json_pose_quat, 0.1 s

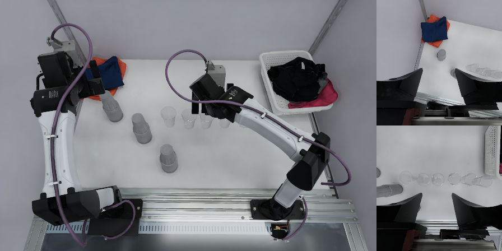R 324 -47 241, 71 -1 -71, 0 -100 1, 89. L 327 379 334, 79 17 -59, 21 -98 0, 89. Camera -150 36 951, 48 0 -88, 1 -100 0
{"right": {"position": [0.324, -0.047, 0.241], "rotation": [0.006, 0.924, 0.004, 0.383], "gripper": 0.089}, "left": {"position": [0.327, 0.379, 0.334], "rotation": [0.049, -0.888, -0.094, -0.448], "gripper": 0.089}}

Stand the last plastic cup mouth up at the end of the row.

{"done": true}
